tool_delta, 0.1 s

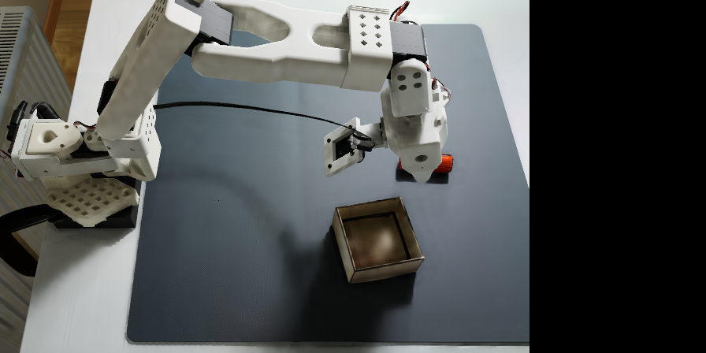R 144 417 275, 30 95 1, 0 1 -100, 32. Camera 476, 0 85 52, 100 0 0

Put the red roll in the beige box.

R512478515502505510501
